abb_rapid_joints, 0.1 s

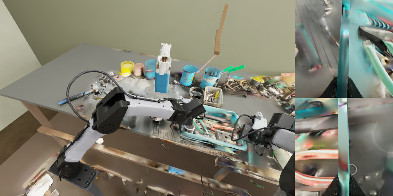R joints -17 103 60 -13 -24 -7, 427 -365 67, 60 25 -76, 5 -96 -27, 11. L joints -52 135 109 -33 -31 -51, 420 -80 73, 68 -3 -74, 9 -99 11, 11. Camera -87 -72 666, 67 26 -69, 36 -93 0
T_ROB_R: MoveAbsJ [-16.5,103.0,59.9,-13.5,-24.3,-7.1], vmax, fine, tool0;
T_ROB_R: g_MoveTo 10.5;
T_ROB_L: MoveAbsJ [-51.6,134.7,109.0,-33.4,-31.2,-50.7], vmax, fine, tool0;
T_ROB_L: g_MoveTo 11.2;

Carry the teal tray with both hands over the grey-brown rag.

T_ROB_R: MoveAbsJ [-16.4,96.7,63.4,-13.1,-26.2,-6.6], vmax, fine, tool0;
T_ROB_R: g_MoveTo 0.0;
T_ROB_L: MoveAbsJ [-51.9,129.1,109.9,-32.9,-34.8,-51.6], vmax, fine, tool0;
T_ROB_L: g_MoveTo 0.0;
